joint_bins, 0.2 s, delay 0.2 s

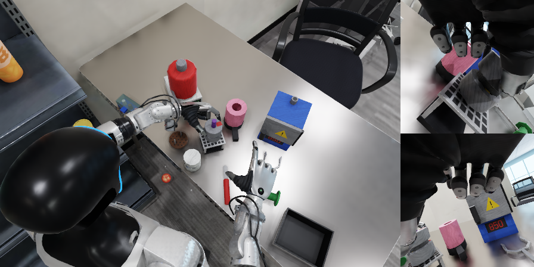R joints 20 -46 -9 -32 -16 7 -16, 262 -228 138, 57 65 -51, -82 41 -39, 82, tips -3 -51 139, -6 -163 131, 15 -88 86, 26 -92 78, 38 -100 70. L joints -77 20 -56 54 -13 -21 -17, 362 -110 99, -48 -74 -47, 84 -54 -1, 48, tips 1 73 132, 2 140 132, 11 95 81, 26 99 78, 41 102 69. Camera 1 -184 781, 43 13 -89, 28 -96 0

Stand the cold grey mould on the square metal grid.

128 128 128 128 128 128 128 244 128 128 128 128 128 128 128 128 128 128 128 128 128 128 128 128 128 128 128 128 128 128 100 128 128 128 128 128 128 128 128 128 128 128 128 128 128 128
